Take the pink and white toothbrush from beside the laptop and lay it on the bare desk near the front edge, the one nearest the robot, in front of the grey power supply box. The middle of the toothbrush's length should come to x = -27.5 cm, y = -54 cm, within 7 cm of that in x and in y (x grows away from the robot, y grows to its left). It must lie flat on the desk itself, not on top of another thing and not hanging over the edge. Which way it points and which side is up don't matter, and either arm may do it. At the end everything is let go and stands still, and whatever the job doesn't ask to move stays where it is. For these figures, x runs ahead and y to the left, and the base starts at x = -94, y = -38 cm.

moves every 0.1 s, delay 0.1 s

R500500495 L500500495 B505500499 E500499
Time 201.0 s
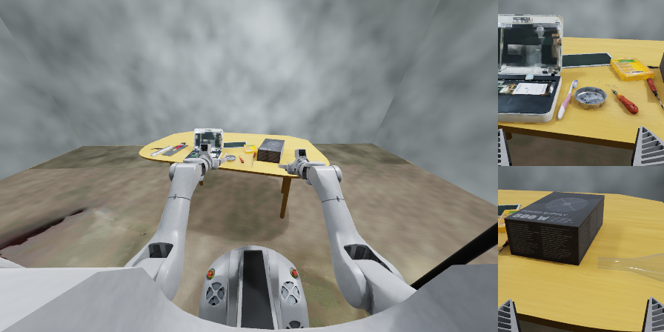C531 R564612435501544590600495501119e555593281 L448606437507543590600501492119e440592282 E500530

R500500490 L500500490 B510500500
R500502486 L500501487 B515500500
R500503485 L500502486 B519500500
R500504485 L500502486 B521500500
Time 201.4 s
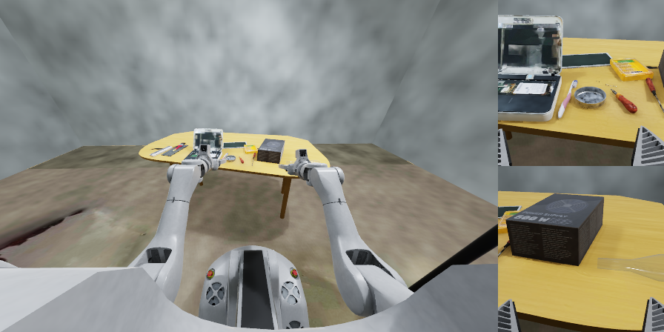C531 R564611431501543590600495501119e555594279 L448605434507543590600501492119e440593279 E500530

R500504486 L500502486 B522500500
R500504486 L500502486 B522500500
R500503486 L500502486 B522500500
R500503485 L500502486 B522500500
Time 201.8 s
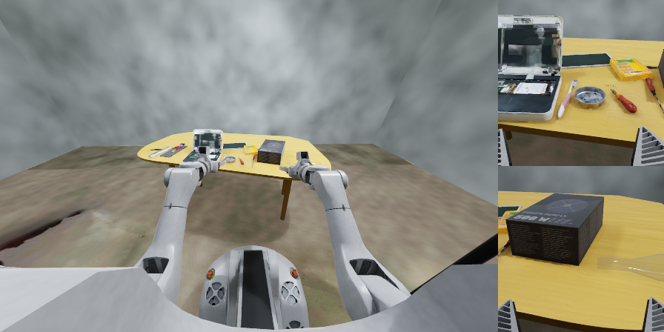C531 R564611427501544590600495501119e555596274 L448605429507543590600501492119e441595275 E500530

R500503485 L500502486 B522500500
R500504485 L500502486 B522500500
R500504486 L500502486 B522500499
R500503486 L500502486 B522500499
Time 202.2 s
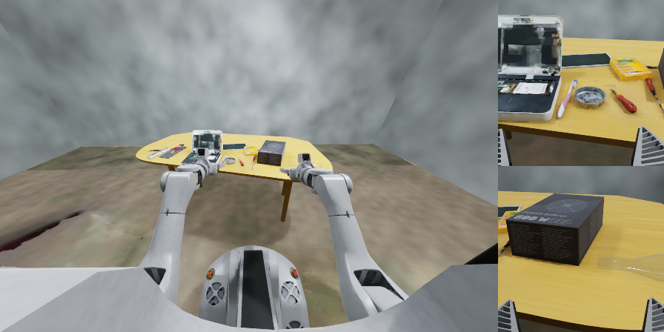C531 R564611421501543590600495501119e555598270 L448605424507543590600501492119e441597271 E500530

R500503485 L500502486 B522500500
R500503485 L500501486 B522500500
R500504485 L500501486 B522500500
R500503486 L500502486 B522500500
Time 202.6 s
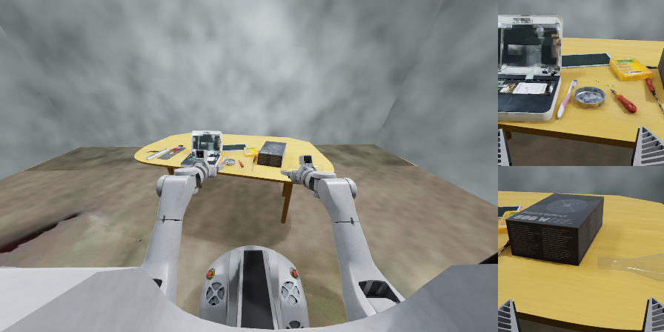C531 R564611416501543590600495501119e555599266 L448605419507543590600501492119e441599266 E500530

R500503486 L500502486 B523500500
R500503485 L500502486 B523500500
R500503485 L500502486 B523500500
R500503485 L499502486 B523500500
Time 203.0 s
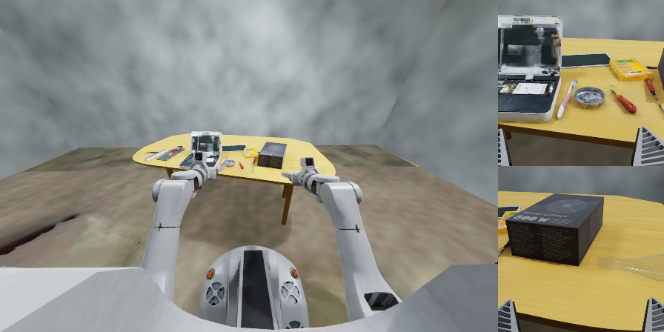C531 R564611411501543590600495501119e556600261 L448605414507543590600501492119e441600262 E500530

R500503486 L499502486 B522500500
R500504486 L500501486 B522500500
R500503485 L500502486 B522500500
R500503485 L500502486 B522500500
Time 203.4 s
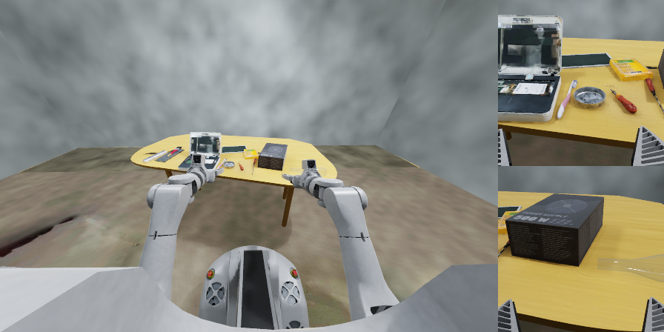C531 R564611407501543590600495501119e556601257 L448605409507543590600501492119e441601258 E500530

R500503485 L500502486 B522500500
R500504486 L500501486 B522500500
R500503486 L500501486 B522500500
R500503485 L500502486 B522500500
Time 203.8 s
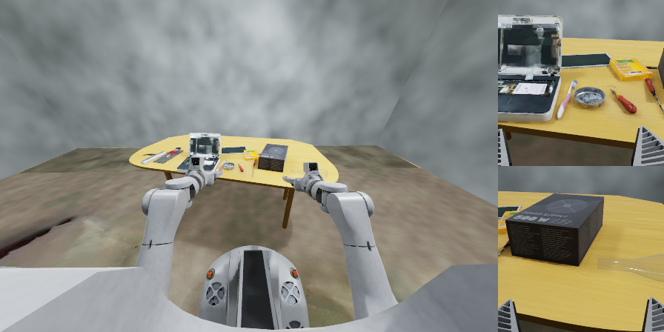C531 R565611402501543590600495501119e556602253 L449605404507543590600501492119e441601254 E500530

R500503485 L499502486 B522500500
R500503485 L499502486 B522500500
R500503485 L499502486 B523500500
R500503485 L500502486 B523500500
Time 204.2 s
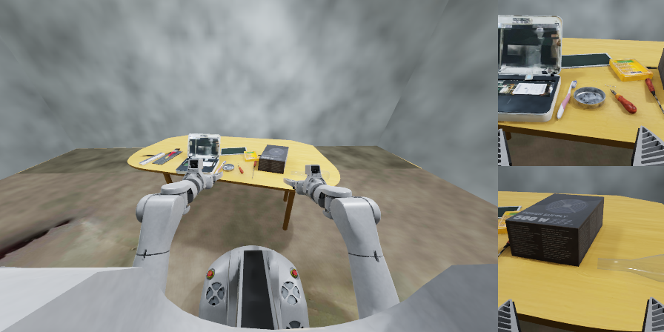C531 R565611396501543590600495501119e556602247 L449605399507543590600501492119e441602248 E500530

R500503486 L500501486 B523500500
R500503486 L499501486 B522500500
R500503485 L499502486 B522500500
R500503485 L499502486 B522500500
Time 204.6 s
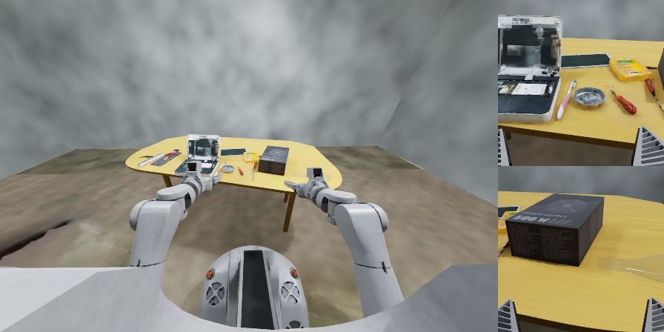C531 R565611392501544590600495501119e556602242 L449605394507543590600501492119e441602243 E500530

R500503486 L499501486 B522500500
R500502486 L499501487 B522500500
R500502486 L499501487 B522500500
R500501486 L499500486 B522500500
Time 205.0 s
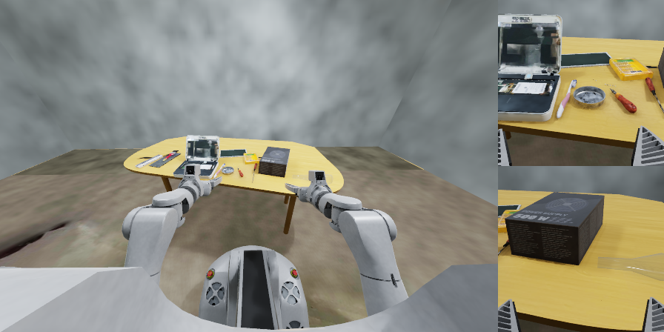C531 R565611386501544590600495501119e556602237 L449606389507543590600501492119e441602238 E500530

R500501486 L499500486 B522500500
R500500486 L499500486 B522500500
R500501486 L499500487 B523500500
R500501487 L499500487 B523500500
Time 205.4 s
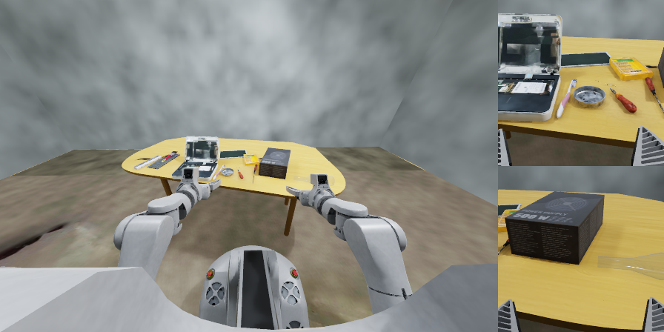C531 R565612382501544590600495501119e556601232 L449606384507543590600501492119e441602234 E500530

R501501487 L499500487 B523500500
R501500486 L499500486 B523500500
R500500486 L499500486 B522500500
R500500486 L499500486 B522500500
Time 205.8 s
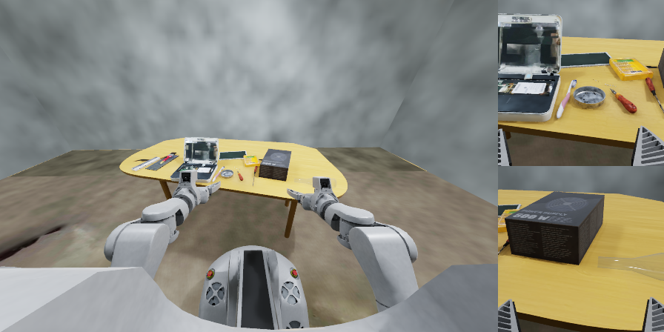C531 R565612376501544590600495501119e556600226 L449606379507543590600501492119e441601228 E500530

R500501487 L499500487 B522500500
R501501487 L499500487 B522500500
R501500486 L499500487 B522500500
R500500486 L499500486 B522500500
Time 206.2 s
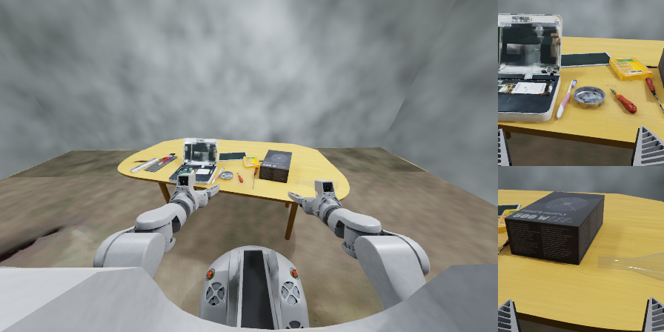C531 R565612371501544590600495501119e556599220 L449606374507543590600501492119e441599222 E500530

R500501486 L499500486 B522500500
R500501486 L499500486 B522500500
R501500486 L499500487 B522500500
R501500487 L499500487 B523500500
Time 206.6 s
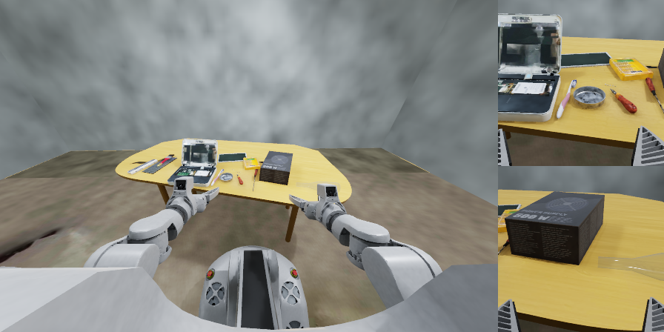C531 R565612366501544590600495501119e556596214 L449606369507543590600501492119e441597216 E500530

R500500487 L499500486 B523500500
R500501486 L499500486 B523500500
R500501486 L499500486 B522500500
R501501486 L499500487 B522500500
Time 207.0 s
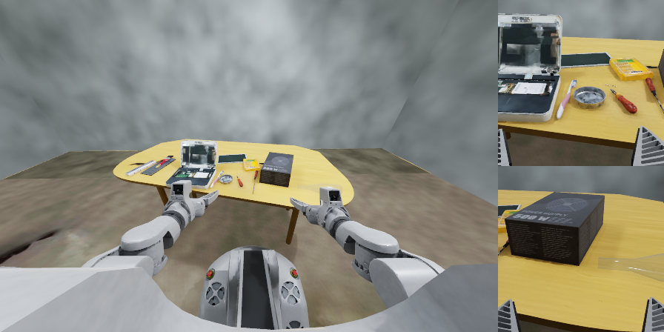C531 R565612361501544590600495501119e556594208 L449606364507543590600501492119e441595210 E500530

R501500486 L499500487 B522500500
R500500486 L499500486 B522500500
R500500486 L499500486 B522500500
R501501492 L499500491 B517500500
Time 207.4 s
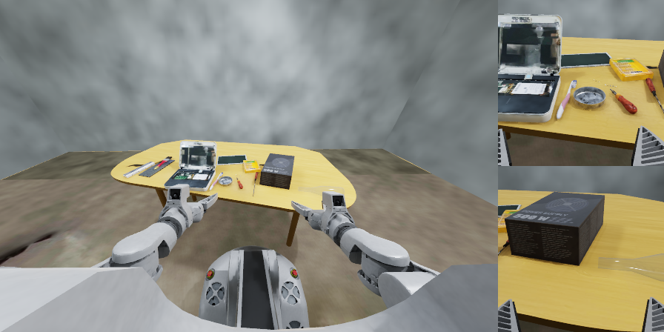C531 R565611356501544590600495501119e556591202 L449606359507543590600501492119e441592204 E500530

R501501497 L499500496 B512500500
B508500500
hold
hold
